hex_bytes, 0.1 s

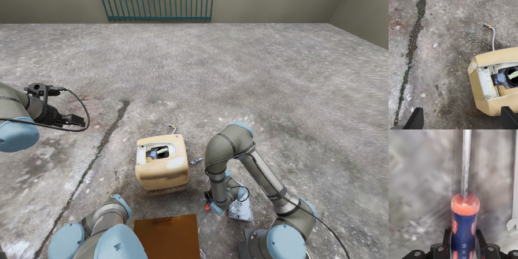R 150 1174 333, -19 93 -30, 84 0 -53, 30. L -480 485 433, 3 89 46, 100 -4 1, 87. Camera 1191, 2 75 66, 100 -3 0

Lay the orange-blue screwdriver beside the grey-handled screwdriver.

7ED80A7DC809800804FFA800800800800800800003
